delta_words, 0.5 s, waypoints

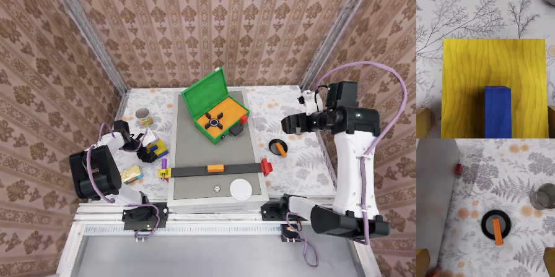R 316 543 377, -12 82 56, 98 0 21, 93. L -307 803 404, 44 86 26, 55 -2 -83, 88. Camera 845, -3 87 50, 100 3 0

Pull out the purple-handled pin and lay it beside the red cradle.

R right 0 tipaway 0 close 1 L right 18 up 106 near 46 tipnear 7 ccw 16 tipright 6 close 10
